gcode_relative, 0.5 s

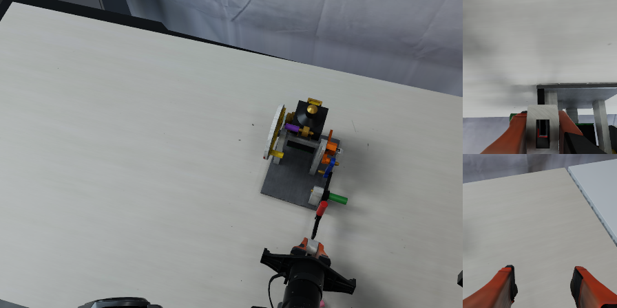R 262 -388 281, 74 -29 -61, -34 -94 3, 45. L 290 -128 69, 75 -6 -65, 9 100 1, 20. Camera 68 -32 895, 41 10 -91, 25 -97 0

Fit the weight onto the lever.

T1 G91 G1 X-0.8 Y1.6 Z0.4 A0.4 B0.1 C-0.1 S45.2
T2 G91 G1 X0.0 Y0.0 Z0.0 A-0.1 B0.0 C0.1 S0.0
